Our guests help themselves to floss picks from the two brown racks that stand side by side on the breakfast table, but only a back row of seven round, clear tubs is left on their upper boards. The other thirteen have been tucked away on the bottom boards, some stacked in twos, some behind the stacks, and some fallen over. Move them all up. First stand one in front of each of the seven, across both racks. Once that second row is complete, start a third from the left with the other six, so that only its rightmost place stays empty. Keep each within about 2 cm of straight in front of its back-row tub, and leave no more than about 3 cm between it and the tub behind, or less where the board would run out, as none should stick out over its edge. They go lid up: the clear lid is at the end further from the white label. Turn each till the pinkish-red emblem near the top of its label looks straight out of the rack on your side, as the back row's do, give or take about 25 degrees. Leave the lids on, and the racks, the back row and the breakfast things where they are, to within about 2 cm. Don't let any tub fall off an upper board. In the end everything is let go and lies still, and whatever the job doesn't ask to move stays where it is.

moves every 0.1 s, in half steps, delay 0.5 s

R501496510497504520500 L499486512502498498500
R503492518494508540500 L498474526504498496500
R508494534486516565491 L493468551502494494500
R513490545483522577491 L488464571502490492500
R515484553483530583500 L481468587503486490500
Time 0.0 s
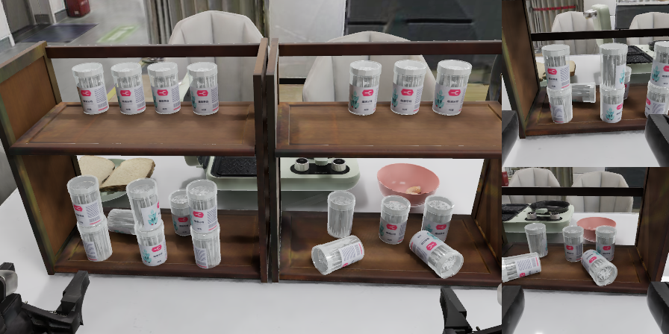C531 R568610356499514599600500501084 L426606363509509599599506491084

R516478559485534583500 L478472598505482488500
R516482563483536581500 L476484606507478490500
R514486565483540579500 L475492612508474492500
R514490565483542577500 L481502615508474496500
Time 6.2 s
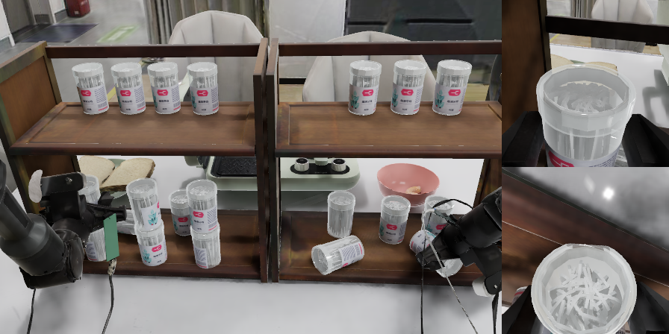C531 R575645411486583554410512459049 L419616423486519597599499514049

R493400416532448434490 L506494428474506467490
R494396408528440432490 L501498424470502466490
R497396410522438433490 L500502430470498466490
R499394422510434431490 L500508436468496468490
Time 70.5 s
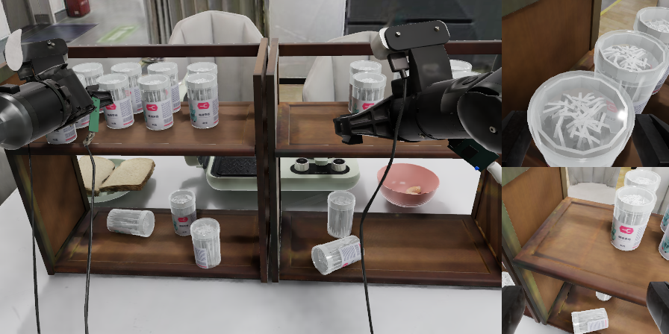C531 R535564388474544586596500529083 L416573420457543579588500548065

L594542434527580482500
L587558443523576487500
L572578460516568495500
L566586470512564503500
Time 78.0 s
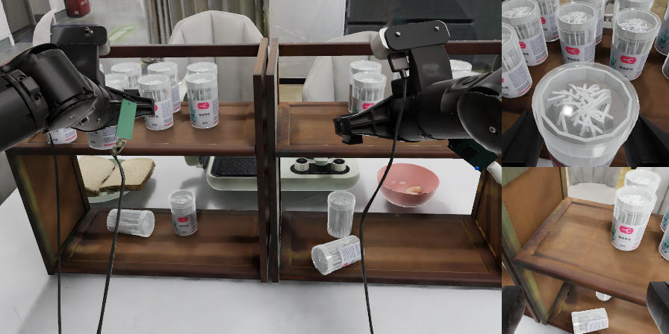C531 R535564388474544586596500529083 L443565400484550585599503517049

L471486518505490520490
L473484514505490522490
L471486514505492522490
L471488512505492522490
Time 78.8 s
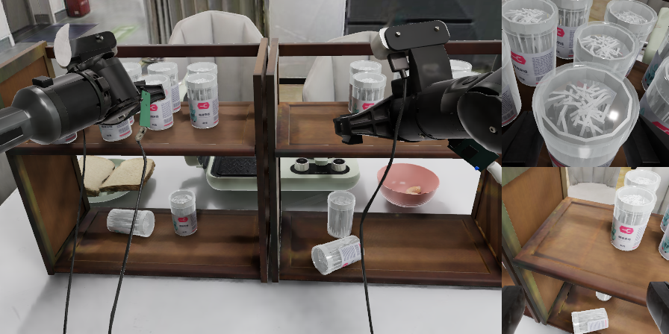C531 R535564388474544586596500529083 L439572417470548582592492538048

L494494498
L498498498
hold
hold
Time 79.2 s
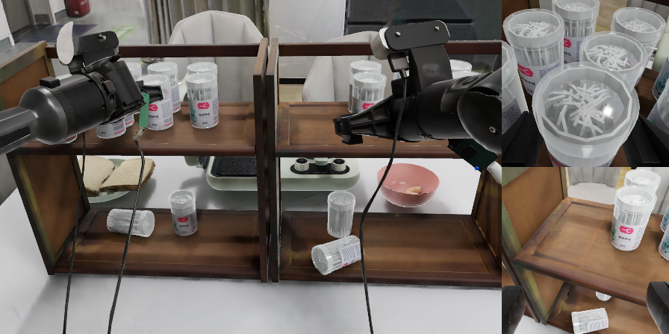C531 R535564388474544586596500529083 L437571418465545582591498540048

L496512500
L492526500500498500490
L494526500
L500518502
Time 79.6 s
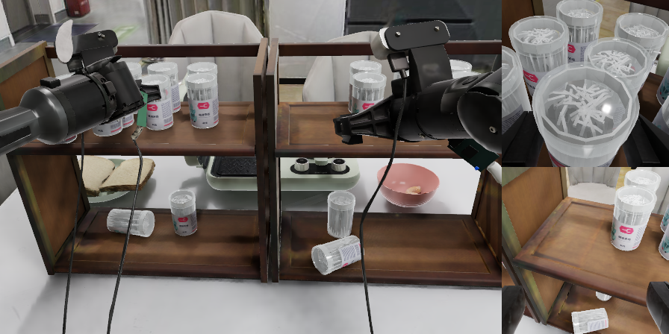C531 R535564388474544586596500529083 L436570419463543582591500541048

L504508502500502498514
L504506502500502498514
L502506502500502498509
L502506502
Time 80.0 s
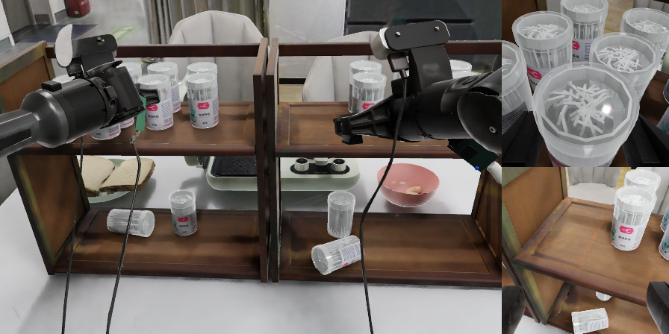C531 R535564388474544586596500529083 L435572418462543582591501542048

L504506502
L502506500
L505498480498498500500
L506490460496494502500
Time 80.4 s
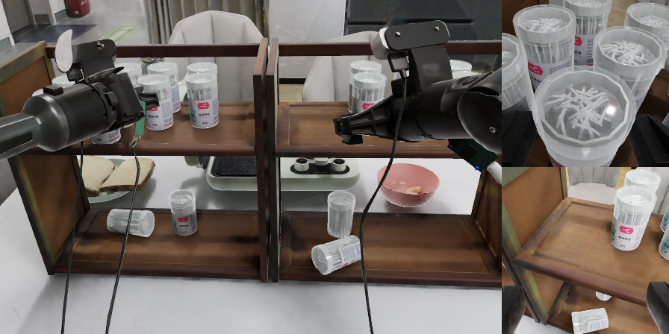C531 R535564388474544586596500529083 L434573418461543582590500543061

L521482447496500500500
L534480440496508498500
L556494439491534488512
L574512437489558481512
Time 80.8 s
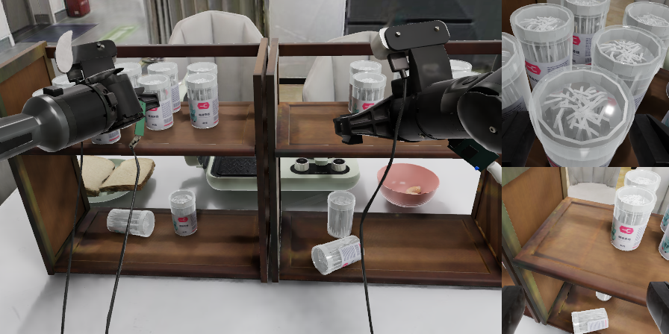C531 R535564388474544586596500529083 L435574419462543582591500542061

L573530442492572470516
L569540446500580464511
L548554461508566465505
L535558476516550467500
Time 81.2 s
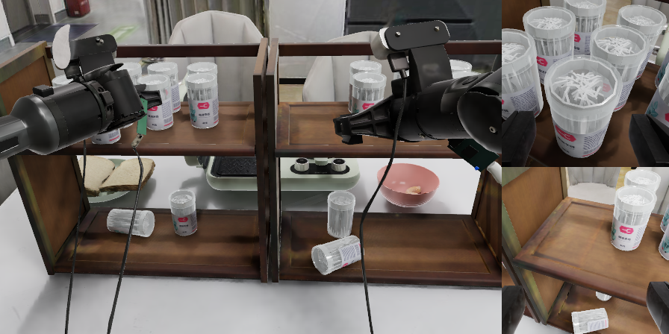C531 R535564388474544586596500529083 L438570411465544583592498540064

L528558496520534473500
L523550513525524476500
L520544529529512480500
L516540539533504482500
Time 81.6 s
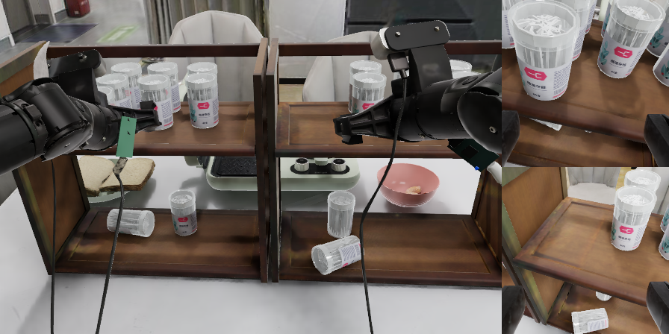C531 R535564388474544586596500529083 L446575400503550587599485505083

L517540547529492486500
L507522542523486491500
L497528546522474497500
L495548550518460505500
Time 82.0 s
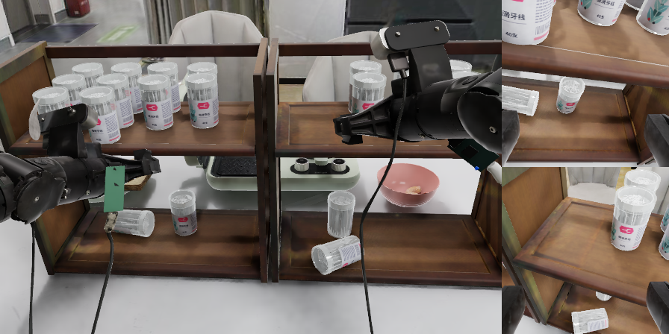C531 R535564388474544586596500529083 L447589397523544586596478485083

L495570556517450515500
L502596560506440528500
L512614561496434538500
L522600573488442529500
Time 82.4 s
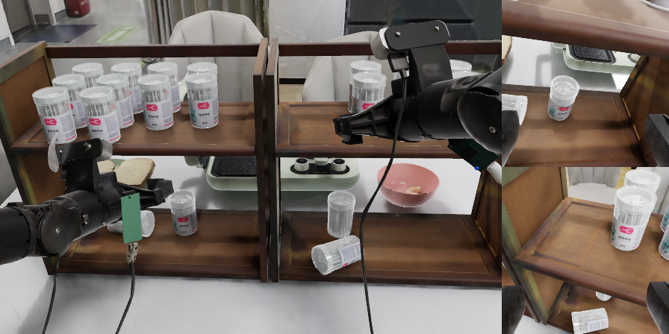C531 R535564388474544586596500529083 L450598400527537589596478480083

L527584579483452517500
L512546573490466503500
L496518562498474496500
L486500537504482494500
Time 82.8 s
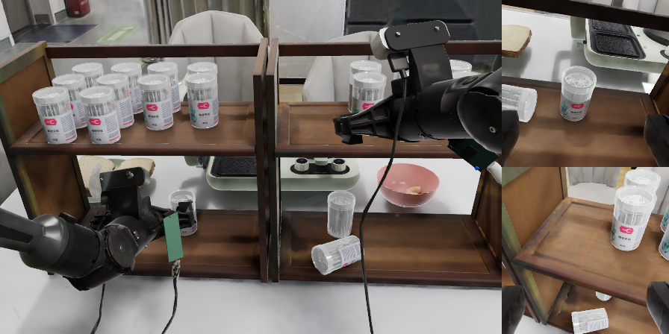C531 R535564388474544586596500529083 L456615409506536593600491497083

L481490519504486496500
L482486505504488498500
L484484503506488498500
L484482503506488498500
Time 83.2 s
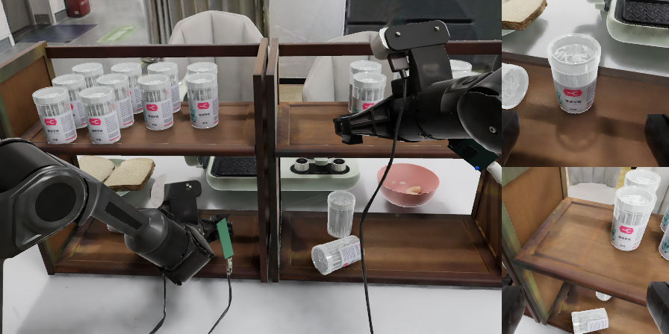C531 R535564388474544586596500529083 L463630421485544588599502516083

L484482501506488498500
L484484501506490500500
L488486501504492500500
L494488500
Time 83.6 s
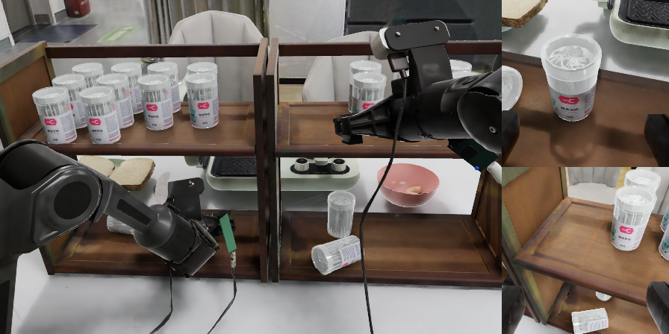C531 R535564388474544586596500529083 L463632425484545588598501518083

L498492500
L500494500
L502496500
hold
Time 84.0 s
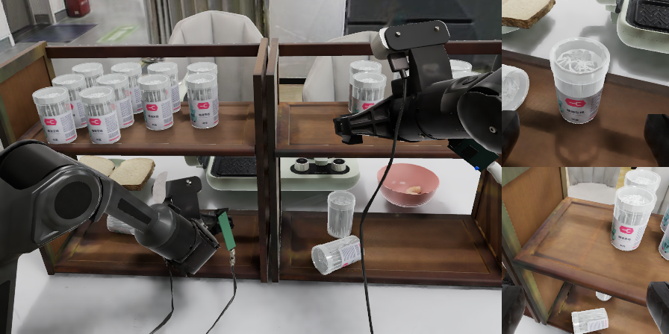C531 R535564388474544586596500529083 L461631425481545587598500522083

hold
hold
hold
L499510522500504500500
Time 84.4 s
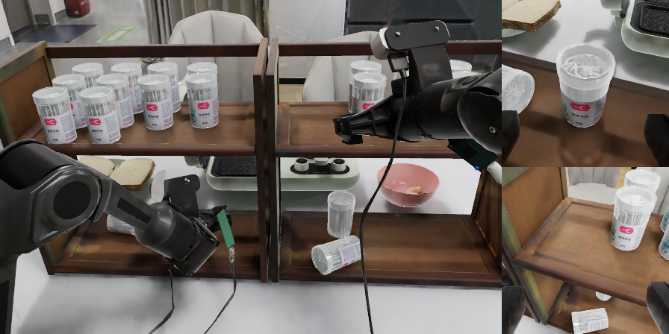C531 R535564388474544586596500529083 L461630425479544587597500524083

L499518544
L494530562
L490542571
L488540563
L485534555500502500500
L492522535500500498484
L497514520500500498484
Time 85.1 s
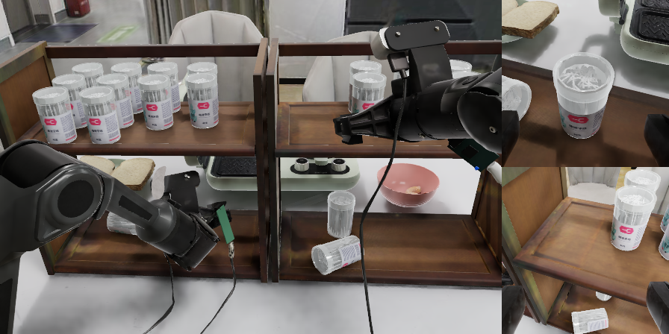C531 R535564388474544586596500529083 L460630429479542588597500523083

L501508510498502498493
L502504506
L502504504
L502502502
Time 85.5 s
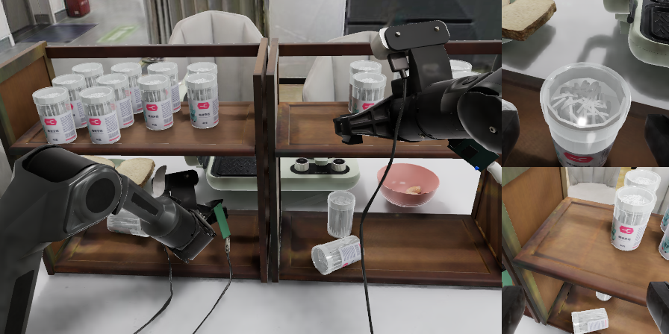C531 R535564388474544586596500529083 L458635438479543588597501523083

L502504502
L502504502
L502502502500502498473
L500502502500500500473
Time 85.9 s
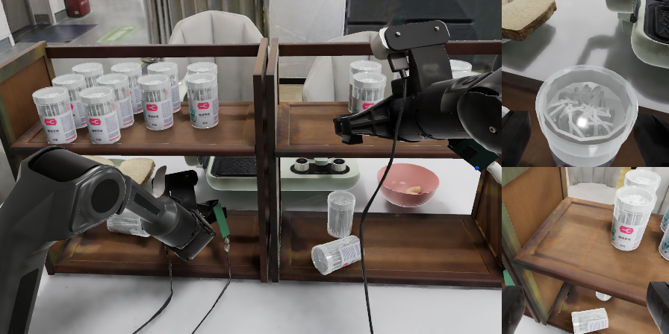C531 R535564388474544586596500529083 L457637440479543588597500523068

L500500502500500498486
L500500500500500498492
L500502500500500500492
L500502500500500500492
